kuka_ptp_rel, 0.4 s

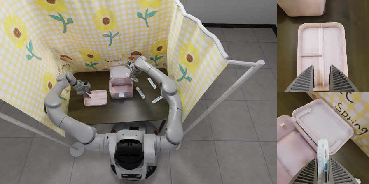R joints 19 -11 -88 -59 68 -68 17, 665 37 186, 29 24 -93, 80 -59 10, 27. L joints -32 66 132 -69 -32 -5 -63, 508 423 85, 3 -26 -97, -100 -9 0, 39. Camera -155 -40 1425, 47 0 -88, 2 -100 1

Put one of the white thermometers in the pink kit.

R: PTP_REL {A1 0.93, A2 1.78, A3 -3.28, A4 -2.06, A5 0.82, A6 2.91, A7 2.72}
R: GRIP(21.9)
L: GRIP(39.9)
